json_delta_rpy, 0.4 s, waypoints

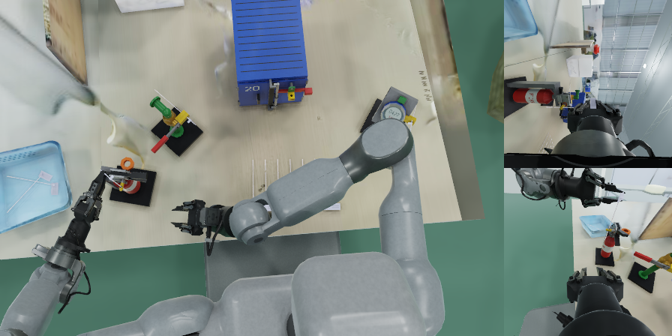R 266 291 156, 16 69 -71, 99 -14 8, 33. L 364 438 309, 91 -42 -3, 4 0 100, 19. Camera 109 85 1492, 20 -1 -98, -8 -100 0

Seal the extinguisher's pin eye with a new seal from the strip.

{"right": {"position": {"x": 0.0, "y": -0.1, "z": 0.1}, "rotation": {"roll": 0.0, "pitch": 0.1, "yaw": 0.0}, "grip": 0.38}, "left": {"position": {"x": -6.7, "y": -1.7, "z": -49.3}, "rotation": {"roll": 0.1, "pitch": 0.5, "yaw": 9.2}, "grip": 0.13}}
